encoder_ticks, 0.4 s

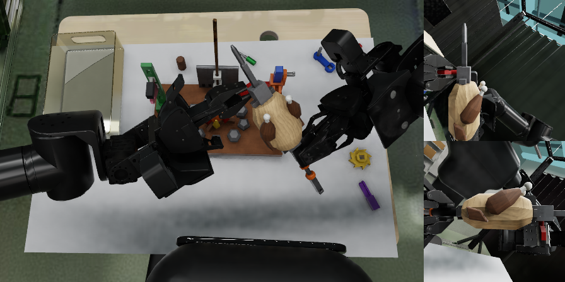R joints -58 -55 70 -102 -71 43 87, 294 -106 221, -68 73 -7, 54 43 -72, 12. L joints -83 65 -114 -132 20 -14 27, 373 -3 296, 44 -88 18, -57 -43 -70, 6. Camera 137 8 821, 29 6 -96, 1 -100 -6
1393,1422,2844,890,1245,2537,3044,12,1104,2790,753,543,2271,1884,2353,6

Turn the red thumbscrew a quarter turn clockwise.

1393,1421,2843,890,1245,2536,3044,0,1162,2759,756,518,2202,1953,2507,0
